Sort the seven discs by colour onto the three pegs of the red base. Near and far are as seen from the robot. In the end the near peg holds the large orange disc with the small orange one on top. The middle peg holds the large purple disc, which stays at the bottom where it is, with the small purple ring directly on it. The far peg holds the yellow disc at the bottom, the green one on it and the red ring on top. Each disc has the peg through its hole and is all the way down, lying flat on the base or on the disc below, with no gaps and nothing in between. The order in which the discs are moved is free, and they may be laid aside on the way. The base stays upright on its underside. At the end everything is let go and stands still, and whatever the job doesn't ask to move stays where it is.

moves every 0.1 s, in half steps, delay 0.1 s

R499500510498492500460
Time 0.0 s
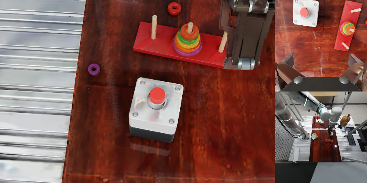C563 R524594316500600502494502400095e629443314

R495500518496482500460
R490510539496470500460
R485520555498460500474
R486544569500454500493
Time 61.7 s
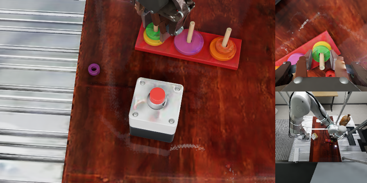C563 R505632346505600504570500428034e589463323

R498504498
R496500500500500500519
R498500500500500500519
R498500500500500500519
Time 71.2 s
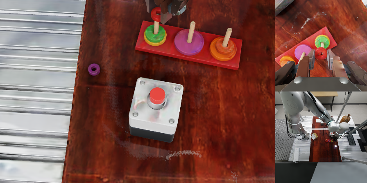C563 R505619346504600505570500428024e597457322

R498500496
R498498496
R498498496
R498500496
R498500496
R498500496
R498500496
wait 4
R500500502
R500500504
R500502506
R502502506
R503502508
R500502506
R500502506
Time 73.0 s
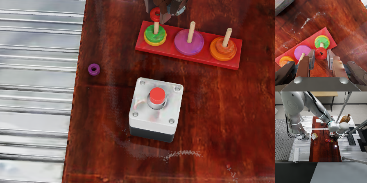C563 R505619346504600505570500428024e597457322

R500500504
R500500504
hold
R500502504
R500502504
R502500504
R502502504
R500502504
R500502504
R502502504
R502500504
R502500504
R500500504
R500502504
R500502504
R502502504
R502500504
R502500504
R502502504
R502502504
R502502504
R502502504
R502502504
R502502504
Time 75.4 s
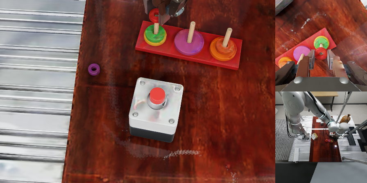C563 R504620346504600505570501428024e597458322

R502504502
R502506502
R500500500
R500500500
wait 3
R504494496
R506486494
R503484492
R497486488
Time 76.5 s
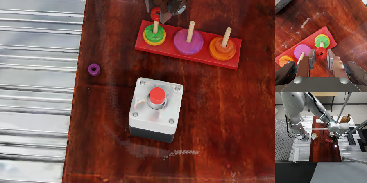C563 R505618347505600505570500428024e597457322

R497494492
R498498496
R498502500
R498504502
hold
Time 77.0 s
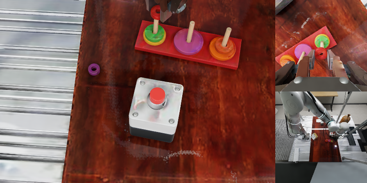C563 R505619347505600505570500428024e597457322

hold
hold
R498498498
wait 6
R498500494
R495500488
R495498490
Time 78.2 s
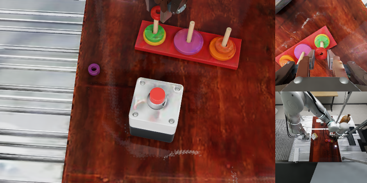C563 R505619346504600505569500428024e597457322

R496498492
R498500496
hold
hold
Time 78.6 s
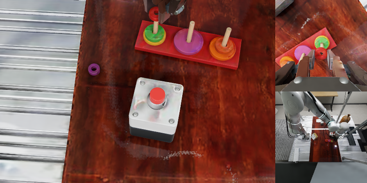C563 R504619346504600505570500428024e597457322

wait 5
R502500506
R503500512
R503500510
R503500508
R502500506
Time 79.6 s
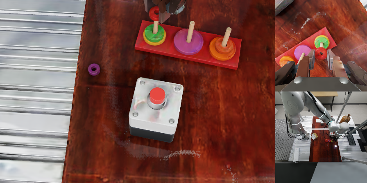C563 R505619346504600505570500428024e597457322

R502500504
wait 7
R500502500
R498504500
hold
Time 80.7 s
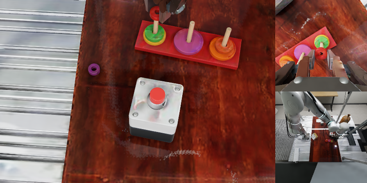C563 R505619347504600505570500428024e597457323

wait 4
R500502500
hold
hold
hold
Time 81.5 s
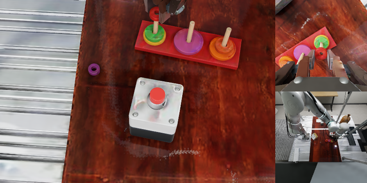C563 R505620347504600505570500428024e596458323

R500502500
hold
hold
hold
hold
hold
R500502500
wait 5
R500502500
hold
hold
hold
hold
R500502498
R500504498
R502506500
R502506500
R502504500
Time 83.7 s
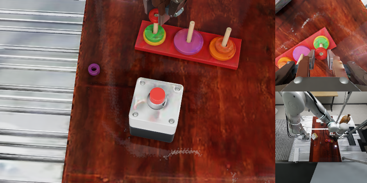C563 R505621347504600505570500428024e596458323

hold
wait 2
R500510500
R502518498
R506534498
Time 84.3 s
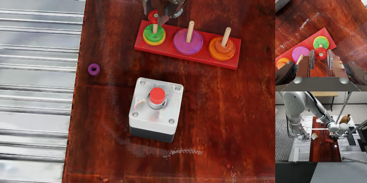C563 R504622347504600505570501428024e594459323

R506544498
R504540498
R502532498
R498516500
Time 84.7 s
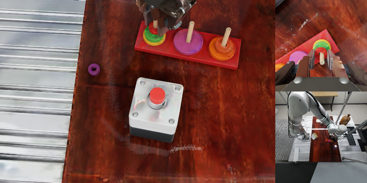C563 R505630346504600505570500428024e591461323

R498506500
R496500500500500500520
R496500500500500500520
R498500500500500500520
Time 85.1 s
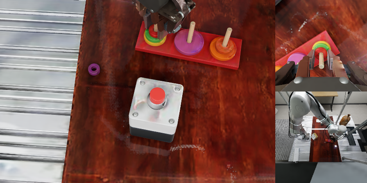C563 R505630346504600505570500428038e590462323

R500498500500500500512
hold
hold
R494486500
R490474501
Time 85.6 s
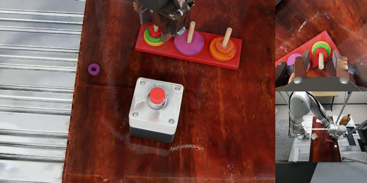C563 R505630347505600505570500428044e591461323

R486452501
R486436499500500500500
R473438488502498500495
R457446479502498502495
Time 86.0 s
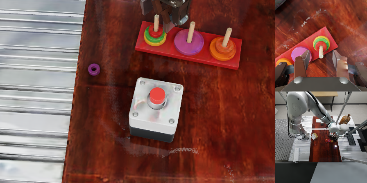C563 R504621347507600506569499428044e593460322

R441468462
R431486452500498500500
R420500445
R410506444502496500500
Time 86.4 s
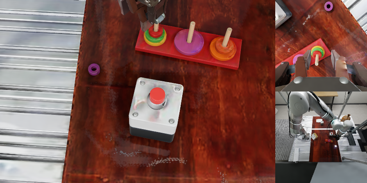C563 R493617340508600506569499428039e589463320

R417522449
R425538453
R456554471
R479560483
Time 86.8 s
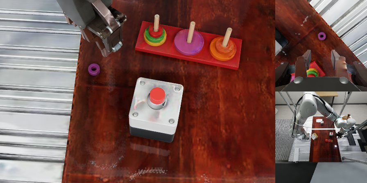C563 R479625331507600507571500429039e579471317

R494548494
R500536500
R500518500
R500506500
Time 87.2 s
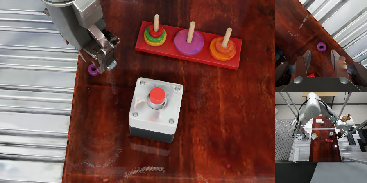C563 R479631331507599507571500429039e575475316

hold
hold
R498506500
R498512500
R500522500
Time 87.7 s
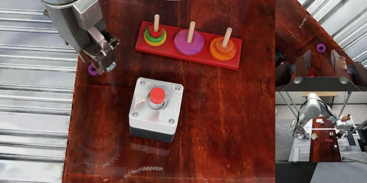C563 R478632331507599507571500429039e574476316

R500526500
R500524500
R502520500
R500510500
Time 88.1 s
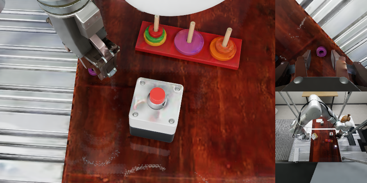C563 R478636331507599507571500429039e573477316

hold
hold
hold
R500500500500498500461
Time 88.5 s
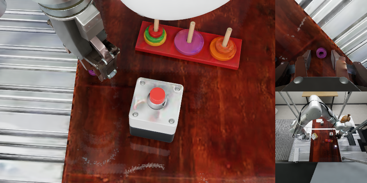C563 R478637331507599507571500429039e573478316

R500500500500498500461
R500500500500500500462
R500500500500500500479
R500500500500500500481
